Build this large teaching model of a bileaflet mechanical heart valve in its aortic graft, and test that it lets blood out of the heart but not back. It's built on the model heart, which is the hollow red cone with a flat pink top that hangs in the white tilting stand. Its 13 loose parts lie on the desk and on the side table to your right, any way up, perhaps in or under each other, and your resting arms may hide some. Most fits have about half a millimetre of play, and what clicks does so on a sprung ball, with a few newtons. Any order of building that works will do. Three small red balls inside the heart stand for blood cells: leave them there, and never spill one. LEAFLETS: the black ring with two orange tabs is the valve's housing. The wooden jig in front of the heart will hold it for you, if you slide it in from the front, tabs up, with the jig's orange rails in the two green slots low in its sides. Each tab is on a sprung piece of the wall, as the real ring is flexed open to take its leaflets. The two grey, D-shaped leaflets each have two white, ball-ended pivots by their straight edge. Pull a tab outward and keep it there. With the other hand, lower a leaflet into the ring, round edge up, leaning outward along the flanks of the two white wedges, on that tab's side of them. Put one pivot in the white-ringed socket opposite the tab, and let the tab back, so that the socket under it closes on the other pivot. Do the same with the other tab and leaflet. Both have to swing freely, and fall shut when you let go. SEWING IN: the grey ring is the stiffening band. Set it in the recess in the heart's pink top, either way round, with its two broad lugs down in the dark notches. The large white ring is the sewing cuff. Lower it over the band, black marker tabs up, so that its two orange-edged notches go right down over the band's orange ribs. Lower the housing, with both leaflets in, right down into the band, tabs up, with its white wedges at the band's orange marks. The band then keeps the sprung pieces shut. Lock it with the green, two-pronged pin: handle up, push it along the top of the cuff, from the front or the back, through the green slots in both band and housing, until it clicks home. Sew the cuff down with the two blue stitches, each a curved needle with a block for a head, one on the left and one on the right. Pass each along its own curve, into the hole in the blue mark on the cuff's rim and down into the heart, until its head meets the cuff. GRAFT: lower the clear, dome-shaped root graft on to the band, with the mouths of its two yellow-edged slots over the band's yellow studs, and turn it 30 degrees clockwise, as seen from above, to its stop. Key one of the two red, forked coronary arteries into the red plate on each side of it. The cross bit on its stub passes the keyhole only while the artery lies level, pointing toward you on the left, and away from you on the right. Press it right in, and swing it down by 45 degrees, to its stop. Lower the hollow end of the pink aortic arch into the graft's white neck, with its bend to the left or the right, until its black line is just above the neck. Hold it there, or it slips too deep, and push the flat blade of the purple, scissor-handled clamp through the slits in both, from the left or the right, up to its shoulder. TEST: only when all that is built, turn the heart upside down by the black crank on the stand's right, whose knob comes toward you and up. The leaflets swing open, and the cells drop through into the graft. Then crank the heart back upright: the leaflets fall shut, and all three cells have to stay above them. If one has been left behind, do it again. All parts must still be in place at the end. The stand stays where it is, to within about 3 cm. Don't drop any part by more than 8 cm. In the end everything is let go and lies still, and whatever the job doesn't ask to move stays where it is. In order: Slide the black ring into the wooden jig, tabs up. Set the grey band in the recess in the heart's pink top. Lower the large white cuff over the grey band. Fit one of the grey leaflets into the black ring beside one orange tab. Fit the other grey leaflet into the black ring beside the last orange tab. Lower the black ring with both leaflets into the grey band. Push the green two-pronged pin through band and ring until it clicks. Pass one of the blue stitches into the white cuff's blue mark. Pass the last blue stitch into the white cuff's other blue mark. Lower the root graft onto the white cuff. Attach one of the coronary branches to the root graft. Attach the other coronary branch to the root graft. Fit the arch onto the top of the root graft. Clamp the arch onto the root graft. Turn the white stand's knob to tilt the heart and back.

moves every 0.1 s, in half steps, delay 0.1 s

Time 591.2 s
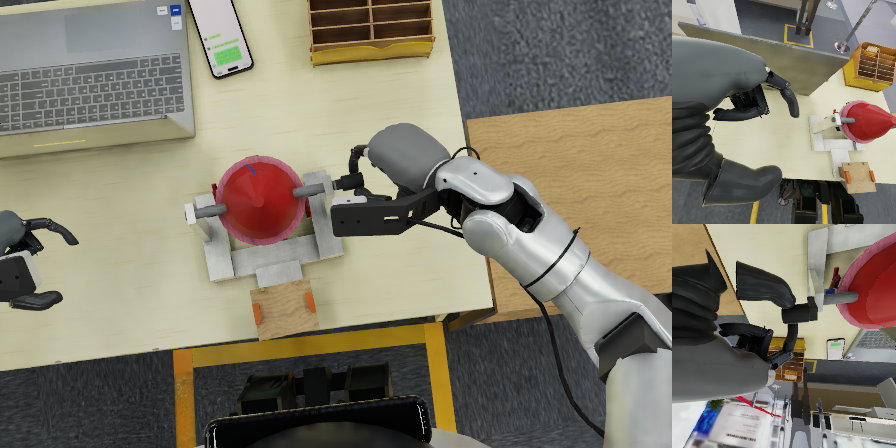C579 R507759315447584495479493598018e590734255 L414745284570568477484484403061e369720206

R500498513
R500498513
R500498513
R500500513
R501500508
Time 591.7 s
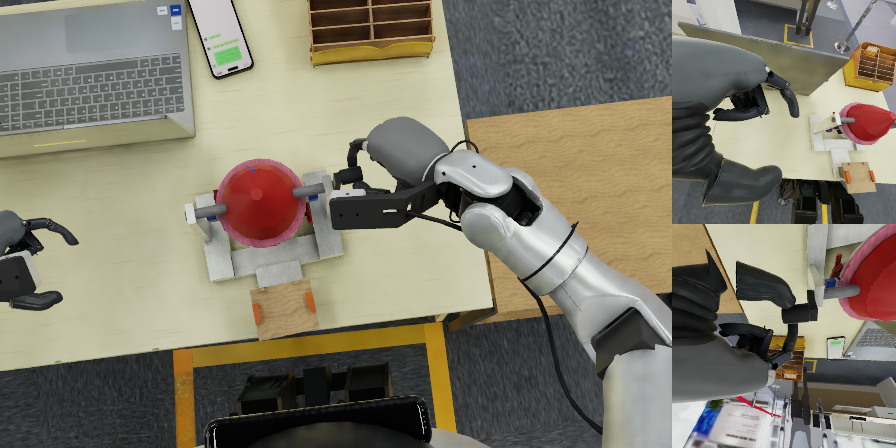C579 R507759317446584495479492598018e589733256 L414745284570568477484484403061e369720206

R501500506
R502500504
R502500504
R502500504
R502500504
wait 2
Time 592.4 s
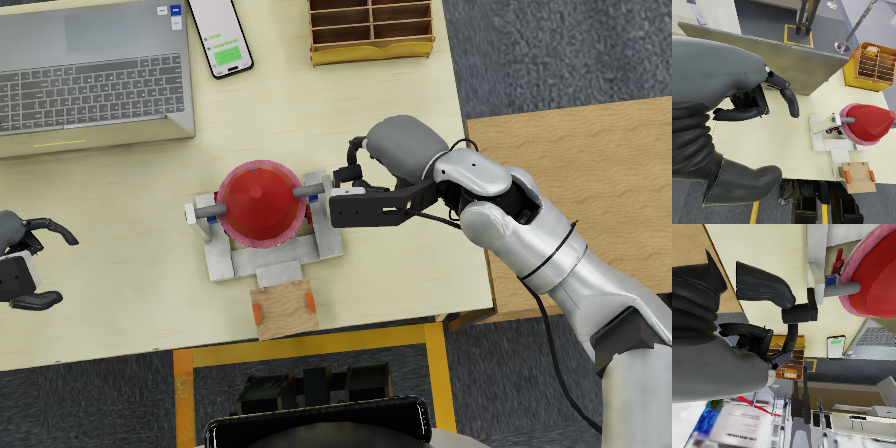C579 R507759317446584496480492598018e589733256 L414745284570568477484484403061e369720206

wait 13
R502502497
R503502490
R504504485
R504504482
R505506481
R505506481
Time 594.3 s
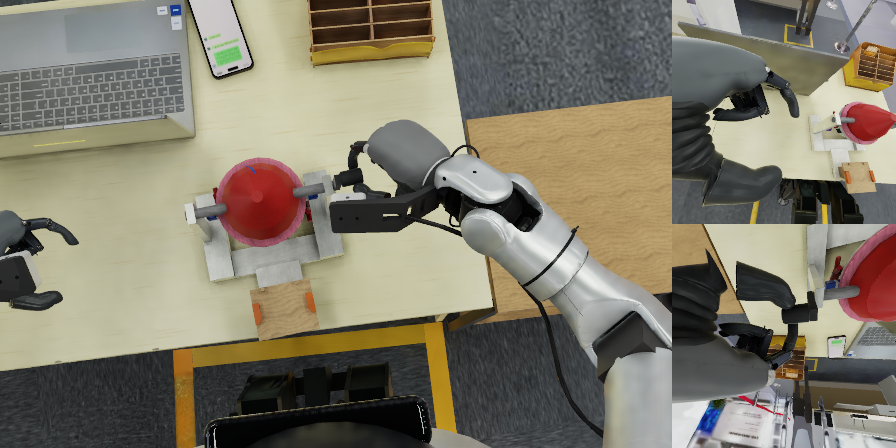C579 R507759316446584497481491598018e590734255 L414745284570568477484484403061e369720206

R505508481
R505508481
R505510481
R505510481
R506512482
